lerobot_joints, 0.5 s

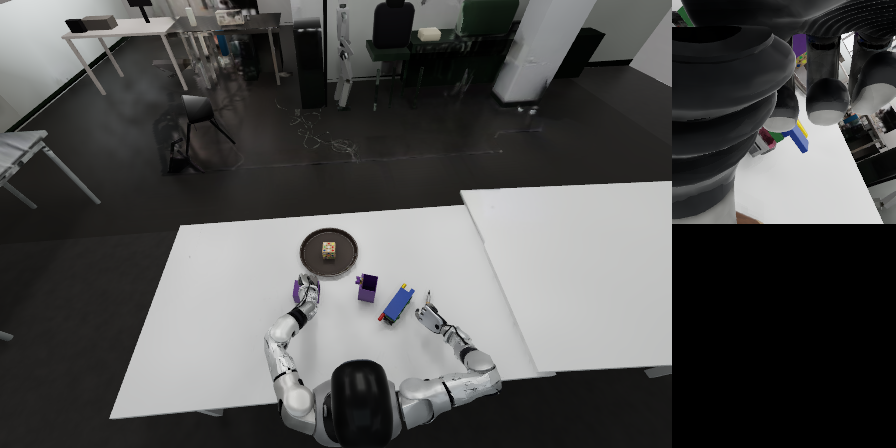R joints -45 -93 103 6 -59 20 -43, 299 -311 58, 63 -36 -69, -51 -86 -1, 60, tips -12 -66 134, -12 -141 131, 4 -79 86, 19 -84 84, 33 -87 74. L joints -72 34 -94 26 8 40 -20, 426 139 61, 2 26 -97, 99 -10 0, 80, tips -21 52 138, -22 149 129, -1 79 85, 14 83 83, 28 83 77. Camera -73 42 1062, 64 -2 -77, -6 -100 -2
{"right_j1.pos": -45.0, "right_j2.pos": -92.6, "right_j3.pos": 103.2, "right_j4.pos": 5.9, "right_j5.pos": -58.6, "right_j6.pos": 20.4, "right_j7.pos": -42.8, "right_grip.pos": 71, "right_thumb_x.pos": -11.9, "right_thumb_y.pos": -66.1, "right_thumb_z.pos": 134.3, "right_index_x.pos": -12.1, "right_index_y.pos": -140.8, "right_index_z.pos": 130.7, "right_middle_x.pos": 3.8, "right_middle_y.pos": -79.4, "right_middle_z.pos": 85.9, "right_ring_x.pos": 18.6, "right_ring_y.pos": -83.6, "right_ring_z.pos": 83.7, "right_little_x.pos": 33.3, "right_little_y.pos": -87.4, "right_little_z.pos": 73.7, "left_j1.pos": -72.2, "left_j2.pos": 33.7, "left_j3.pos": -94.1, "left_j4.pos": 25.8, "left_j5.pos": 7.7, "left_j6.pos": 39.6, "left_j7.pos": -20.3, "left_grip.pos": 94, "left_thumb_x.pos": -20.6, "left_thumb_y.pos": 52.1, "left_thumb_z.pos": 137.6, "left_index_x.pos": -22.3, "left_index_y.pos": 149.0, "left_index_z.pos": 128.6, "left_middle_x.pos": -1.0, "left_middle_y.pos": 79.2, "left_middle_z.pos": 85.1, "left_ring_x.pos": 13.9, "left_ring_y.pos": 82.6, "left_ring_z.pos": 83.2, "left_little_x.pos": 28.3, "left_little_y.pos": 82.8, "left_little_z.pos": 76.7}

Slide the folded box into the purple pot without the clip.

{"right_j1.pos": -48.5, "right_j2.pos": -101.3, "right_j3.pos": 101.6, "right_j4.pos": -23.9, "right_j5.pos": -63.4, "right_j6.pos": 28.3, "right_j7.pos": -21.5, "right_grip.pos": 94, "right_thumb_x.pos": -14.5, "right_thumb_y.pos": -58.4, "right_thumb_z.pos": 134.5, "right_index_x.pos": -14.9, "right_index_y.pos": -150.9, "right_index_z.pos": 127.2, "right_middle_x.pos": 3.8, "right_middle_y.pos": -79.4, "right_middle_z.pos": 86.0, "right_ring_x.pos": 18.6, "right_ring_y.pos": -83.6, "right_ring_z.pos": 83.9, "right_little_x.pos": 33.3, "right_little_y.pos": -87.4, "right_little_z.pos": 73.7, "left_j1.pos": -71.7, "left_j2.pos": 33.3, "left_j3.pos": -94.1, "left_j4.pos": 26.6, "left_j5.pos": 7.8, "left_j6.pos": 39.1, "left_j7.pos": -19.8, "left_grip.pos": 98, "left_thumb_x.pos": -20.4, "left_thumb_y.pos": 52.6, "left_thumb_z.pos": 137.6, "left_index_x.pos": -22.1, "left_index_y.pos": 148.4, "left_index_z.pos": 128.9, "left_middle_x.pos": -1.0, "left_middle_y.pos": 79.2, "left_middle_z.pos": 85.1, "left_ring_x.pos": 13.9, "left_ring_y.pos": 82.6, "left_ring_z.pos": 83.3, "left_little_x.pos": 28.3, "left_little_y.pos": 82.8, "left_little_z.pos": 76.7}
